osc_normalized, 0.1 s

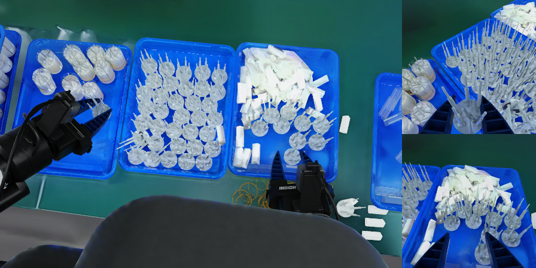R 283 -170 124, 85 15 -50, 17 -98 0, 43. L 334 230 131, 67 -52 -53, -61 -79 1, 28. Camera 128 -7 931, 22 3 -98, 13 -99 0

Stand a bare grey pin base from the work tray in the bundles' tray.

[-0.010, -0.048, -0.019, 0.001, -0.010, -0.064, 0.17, -0.019, 0.086, -0.053, -0.002, -0.013, 0.017, 0.75]
